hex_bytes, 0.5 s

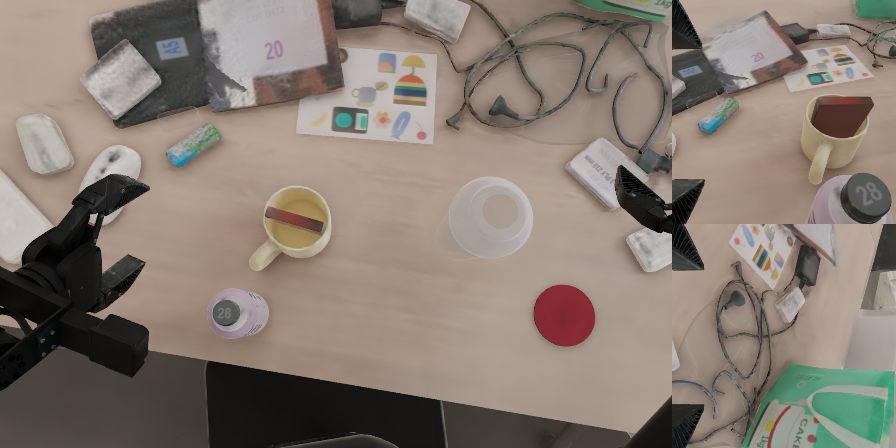R 387 626 205, -33 56 76, 91 -2 41, 108. L -227 636 116, 36 73 58, -24 67 -70, 108. Camera 807, 0 99 17, 100 0 0

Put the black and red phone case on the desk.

800800800800800800000AA579E89568E829E54000
